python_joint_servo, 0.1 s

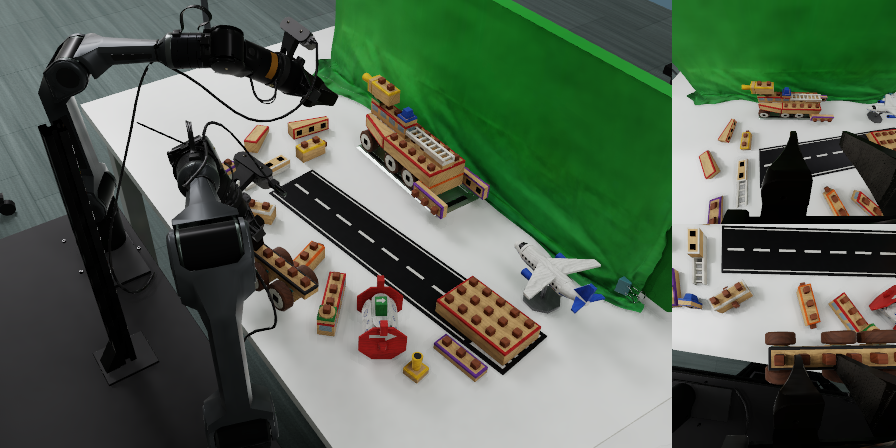R joints 70 95 -76 -19 65 66, 178 11 147, 34 7 -94, 18 -98 0, 45. L joints -34 88 -84 35 47 -46, 414 139 291, 80 -3 -60, -2 -100 3, 58. Camera -192 -832 994, 41 62 -67, 84 -55 0
right.servo_j([1.230, 1.667, -1.320, -0.340, 1.136, 1.150])
right.gripper.move(0.045)
left.servo_j([-0.585, 1.543, -1.466, 0.605, 0.812, -0.807])
left.gripper.move(0.058)

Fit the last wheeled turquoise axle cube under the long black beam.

right.servo_j([1.287, 1.800, -1.357, -0.412, 1.099, 1.394])
right.gripper.move(0.000)
left.gripper.move(0.057)
